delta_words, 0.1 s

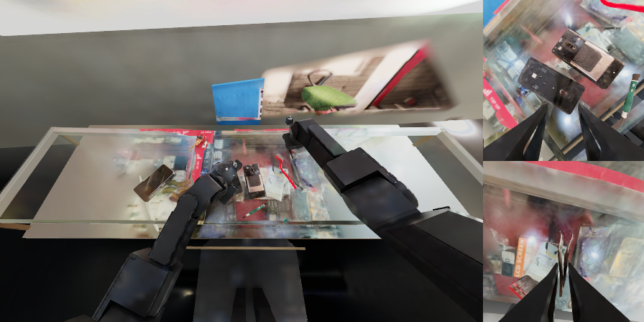R 219 598 428, -4 98 18, 98 0 22, 16. L -59 545 220, 24 87 43, 73 13 -67, 48. Base. Camera 611, -2 86 51, 100 2 0

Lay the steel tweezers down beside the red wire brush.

R right 1 up 1 away 2 tipaway 0 open 14 L right 22 down 4 near 19 tipnear 3 cw 4 tipleft 1 close 5 B500500499
